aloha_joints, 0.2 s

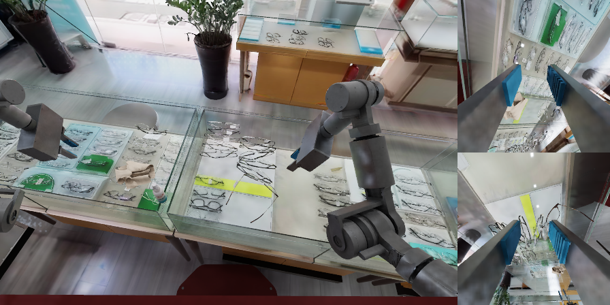R joints 149 -110 86 64 5 -114 -46, 440 -207 136, 10 24 -97, -92 39 0, 37. L joints -128 -68 100 -67 -27 91 -100, 503 532 104, 22 -6 -97, 96 18 20, 35. Torso joints 348. Base. Head 0 55. Camera 60 0 704, 59 0 -81, 0 -100 1
[-2.243, -1.179, 1.737, -1.162, -0.478, 1.586, -1.737, 0.47, 2.596, -1.920, 1.503, 1.111, 0.087, -1.992, -0.801, 0.51, 0.348, 0.000, 0.000, 0.000, 0.000, 0.959]

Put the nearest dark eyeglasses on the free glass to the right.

[-2.243, -1.180, 1.737, -1.161, -0.478, 1.586, -1.737, 0.47, 2.596, -1.920, 1.503, 1.111, 0.087, -1.992, -0.801, 0.49, 0.348, 0.000, 0.000, 0.021, 0.000, 0.957]
